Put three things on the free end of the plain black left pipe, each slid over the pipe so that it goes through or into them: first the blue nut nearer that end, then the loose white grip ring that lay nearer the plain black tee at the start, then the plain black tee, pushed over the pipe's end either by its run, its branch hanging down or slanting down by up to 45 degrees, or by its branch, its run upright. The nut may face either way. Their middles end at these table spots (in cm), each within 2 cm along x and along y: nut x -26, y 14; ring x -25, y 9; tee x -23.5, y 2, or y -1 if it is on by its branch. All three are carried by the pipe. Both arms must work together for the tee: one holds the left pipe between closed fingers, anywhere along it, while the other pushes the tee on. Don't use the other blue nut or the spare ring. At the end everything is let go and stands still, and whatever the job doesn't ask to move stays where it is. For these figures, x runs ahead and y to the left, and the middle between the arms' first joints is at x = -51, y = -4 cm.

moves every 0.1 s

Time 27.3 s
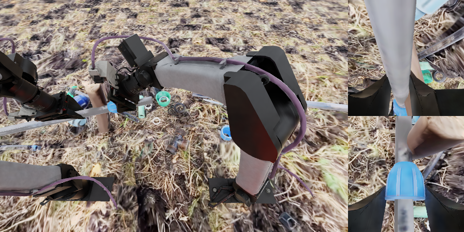C561 R447605321417554487483499599052 L414614316520598503485500599023

R490506501 L501501497
R490506501 L501501497
R490506501 L501501497
R493504501 L501501497
R496503501 L501501497
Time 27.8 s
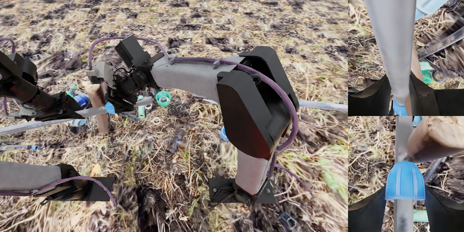C561 R445606321417554485482500598052 L414614316520598503485500599023

R499503502 L501501497
R500502502 L501501497
R500502502 L501501497
R500502502 L501501497
R501502502 L501501497
R501502501 L501501497
R501502501 L501501497
R501502501 L501501497
R501502501 L501501497
L501501497
R501502501 L501501497
L501501497
L501501497
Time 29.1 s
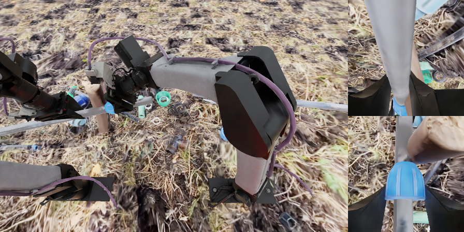C561 R444606321417553485482500598052 L414614316520598503485500599023

R501502501500500500520 L501501497
R501501501500500500520 L501501497
R501500499500500500515 L501501497
R500496496 L501501497
R500495496 L501501497
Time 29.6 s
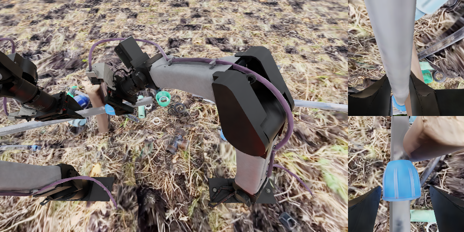C561 R445608322417555487484499599070 L414614316520598503485500599023

R500496496 L501501497
R500495497 L501501497
R500496496 L501501497
R500496496 L501501497
R500496496 L501501497
R501496497 L501501497
R501497498 L501501497
R501497499 L501501497
R500496499 L501501497
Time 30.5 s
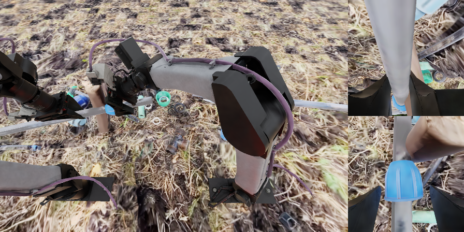C561 R445608321417554485483500599070 L414614316520598503485500599023

R500496500 L501501497
R500496500 L501501497
R500497500 L501501497
L501501497
L501501497
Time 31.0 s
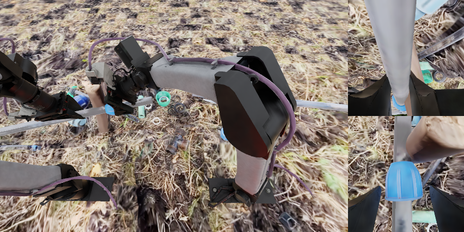C561 R445607321417554486483500598070 L414614316520598503485500599023

L501501497
L501501497
R502487501500503498500 L501501497
R504473501499506496500 L501501497
R504463502500515494500 L501501497
R501455505503522494500 L501501497
R501466500503529492500 L501501497
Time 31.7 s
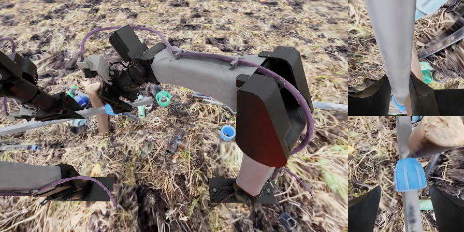C561 R447598319420559494494503600070 L414614316520598503485500599023

R502482499503535491500 L501501497
R505499498501539489495 L501501497
R510513498500542488495 L501501497
R513519501501544489495 L501501497
R515519502502545490500 L501501497
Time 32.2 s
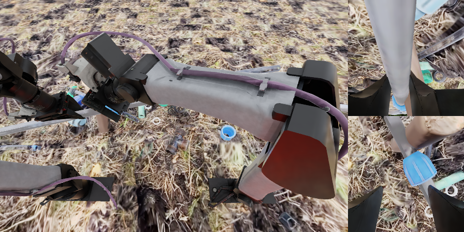C561 R448596313429568522529500596065 L414614316520598503485500599023

R519517504505545493500 L501501497
R522516504507545496500 L501501497
R527518506510545499495 L501501497
R530519506512545502495 L501501497
R536521508514544504495 L501501497
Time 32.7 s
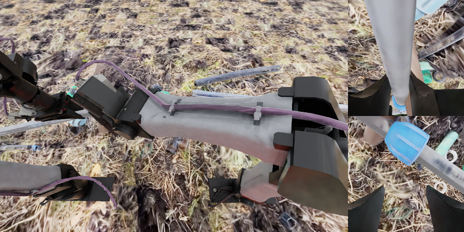C561 R455607309454568557573492568059 L414614316520598503485500599023

R539522508516543506500 L501501497
R543522510519541509500 L501501497
R545521509521540510500 L501501497
R548521509522539510500 L501501497
R547520509523538511500 L501501497
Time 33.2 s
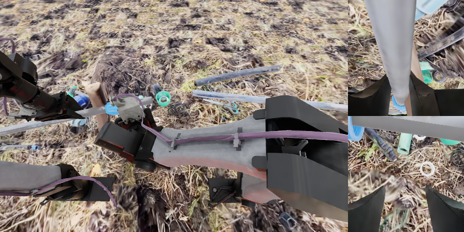C561 R468618309476554581594491533058 L414614316520598503485500599023

R540522514522534510495 L501501497
R535527518520529508495 L501501497
R525525519515521503500 L501501497
R519520517511514499500 L501501497
R513511513508509497500 L501501497
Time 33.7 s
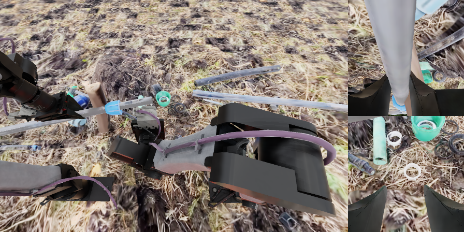C561 R476626313495536593600503505053 L414614316520598503485500599023

R513508509505507495500 L501501497
R513507506504505494500 L501501497
R511506505504505494500 L501501497
R511507504504505494500 L501501497
R510506504504504494500 L501501497
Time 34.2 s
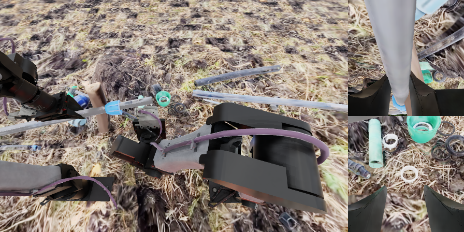C561 R478627314498534594600501502053 L414614316520598503485500599023

R508504503503504495500 L501501497
R505501502502503497500 L501501497
R503500502 L501501497
R498498502 L501501497
R497498501 L501501497
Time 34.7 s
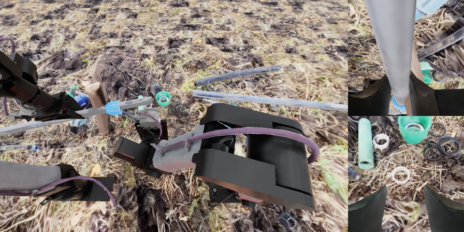C561 R480628315502532595600497499053 L414614316520598503485500599023

R496499501 L501501497
R496499500 L501501497
R497498500 L501501497
R498499500 L501501497
L501501497
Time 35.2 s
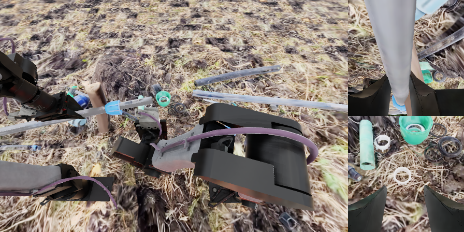C561 R480628315502532595600498498053 L414614316520598503485500599023

L501501497
R498508506500500502500 L501501497
R498517513500501504500 L501501497
R501526516499502502500 L501501497
R505529513498501498500 L501501497
R504525508498499497500 L501501497
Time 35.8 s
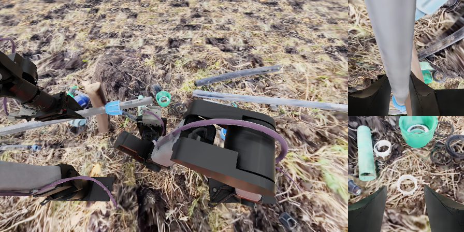C561 R478633321504529596600507494053 L414614316520598503485500599023

R503519506498498497500 L501501497
R504517505497497496500 L501501497
R505517504497497495500 L501501497
R505517503497497495500 L501501497
R505515501497497495500 L501501497
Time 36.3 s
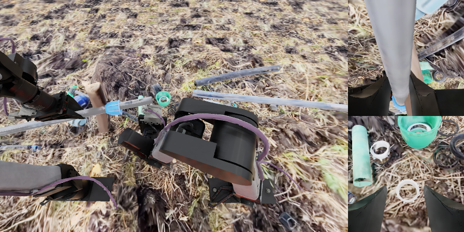C561 R478637325505529596600507493053 L414614316520598503485500599023

R504514501497497496500 L501501497
R503514501497497496500 L501501497
R504515502497497496500 L501501497
R503512500497497496500 L501501497
R503510499497497497500 L501501497
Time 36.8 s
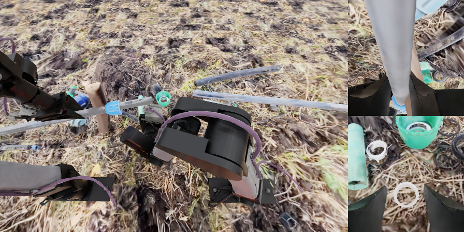C561 R479639326505529596600506493053 L414614316520598503485500599023

R502510497497497497500 L501501497
R502510497497497497500 L501501497
R502509497497497497494 L501501497
R502510497497497497494 L501501497
R502509497497497498488 L501501497
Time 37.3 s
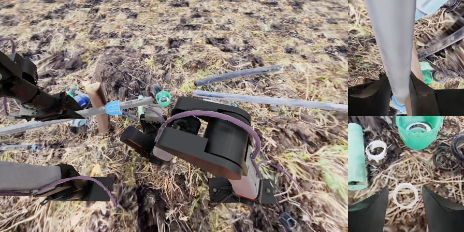C561 R479639327505529596600505494046 L414614316520598503485500599023

R501509496497498498488 L501501497
R502508496497498498488 L501501497
R502508496497498499488 L501501497
R501508496497498499488 L501501497
R501508496497498499488 L501501497
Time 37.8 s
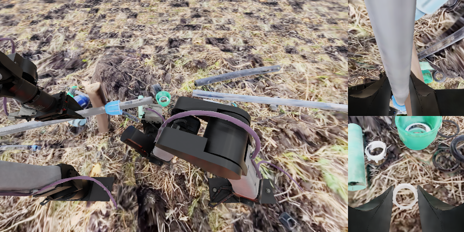C561 R479639327505529596600505493033 L414614316520598503485500599023

R501508496497498499494 L501501497
R501508496497498499494 L501501497
R501508496497498499494 L501501497
R501507496498498499504 L501501497
R501507496498498499500 L501501497
R502508496497498499500 L501501497
